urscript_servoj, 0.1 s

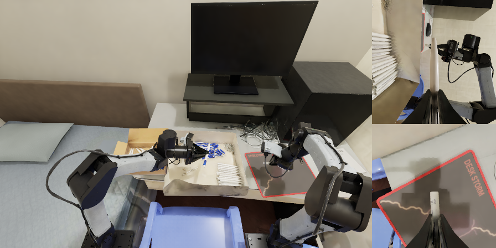R joints -20 91 72 -65 -18 -90, 298 -382 117, 19 27 -95, 94 -34 9, 9. L joints -39 105 60 30 45 -84, 304 -69 182, 8 -98 -19, 11 -18 98, 9. Camera -105 -14 791, 70 4 -72, 3 -100 -3
servoj([-0.3423, 1.5891, 1.2509, -1.1422, -0.3217, -1.5684]) # right
rq_move(232) # right
servoj([-0.6812, 1.8322, 1.0429, 0.5156, 0.7891, -1.4658]) # left
rq_move(231) # left

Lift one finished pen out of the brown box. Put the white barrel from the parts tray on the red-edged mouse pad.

servoj([-0.5160, 1.6651, 1.1942, -1.0370, -0.5893, -1.8811]) # right
rq_move(244) # right
servoj([-0.6950, 1.8227, 1.0524, 0.7551, 0.7774, -1.5717]) # left
rq_move(244) # left
